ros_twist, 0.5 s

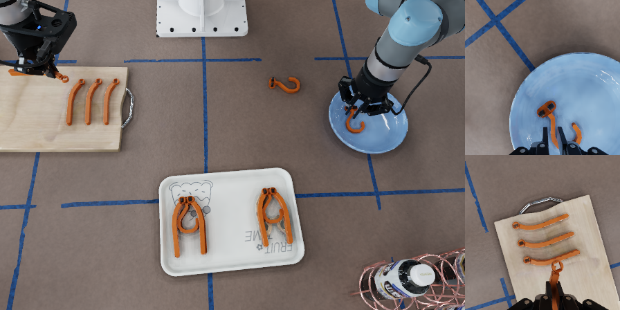R 324 -342 127, 0 0 -100, 94 -34 0, 10. L 398 366 39, 0 0 -100, 62 79 0, 17. Camera 857 -12 814, -41 8 -91, 7 100 6

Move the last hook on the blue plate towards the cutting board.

right_twist: {linear: {x: 0.000, y: 0.000, z: 0.000}, angular: {x: 0.00, y: 0.00, z: 0.00}}
right_gripper: {position: 0.000}
left_twist: {linear: {x: 0.001, y: 0.000, z: -0.005}, angular: {x: 0.00, y: 0.00, z: 0.00}}
left_gripper: {position: 0.017}
